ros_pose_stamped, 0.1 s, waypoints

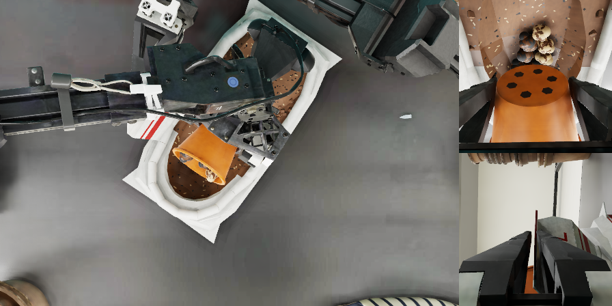R 126 126 129, -89 46 1, 1 4 -100, 1. L 41 13 110, -18 14 -97, -56 -83 -2, 57. Camera 3 0 868, 1 0 -100, 1 -100 0
right_pose: {position: {x: 0.1256, y: 0.1261, z: 0.1289}, orientation: {x: -0.592, y: -0.380, z: 0.357, w: 0.614}}
right_gripper: {position: 0.0011}
left_pose: {position: {x: 0.0414, y: 0.0125, z: 0.1105}, orientation: {x: -0.950, y: 0.290, z: 0.109, w: 0.041}}
left_gripper: {position: 0.0570}

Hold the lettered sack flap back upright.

right_pose: {position: {x: 0.1236, y: 0.1261, z: 0.1231}, orientation: {x: -0.593, y: -0.389, z: 0.354, w: 0.609}}
right_gripper: {position: 0.0000}
left_pose: {position: {x: 0.0461, y: 0.0119, z: 0.1115}, orientation: {x: -0.955, y: 0.296, z: -0.016, w: 0.002}}
left_gripper: {position: 0.0163}
